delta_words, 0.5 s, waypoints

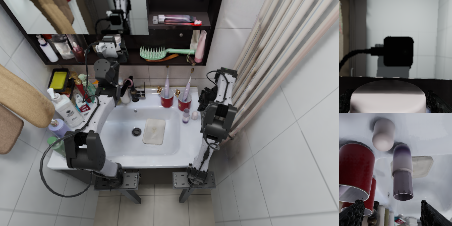R 175 760 539, -43 90 7, -16 0 -99, 57. L -222 452 654, 0 -37 93, 100 -1 0, 69. Camera 917, 2 84 54, 100 -2 0

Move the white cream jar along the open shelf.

R right 0 open 1 L right 34 down 46 away 5 tipnear 2 ccw 1 close 41
